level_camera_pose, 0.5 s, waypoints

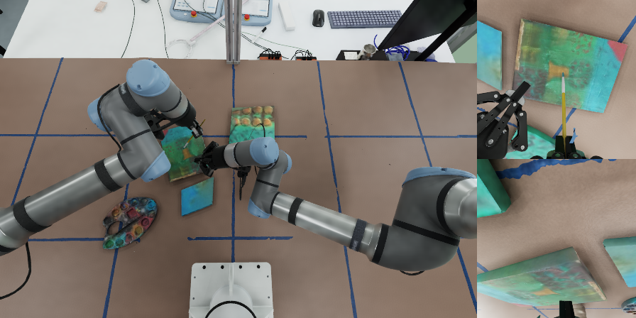R -131 768 269, -73 67 13, -17 0 -99, 0. L -125 684 357, 20 97 13, -50 -1 87, 5. Camera 829, 2 94 34, 100 -2 0
R467692317427567513483500401000 L469671339520597513450499587005

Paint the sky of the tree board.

L445671297523596514450499587000
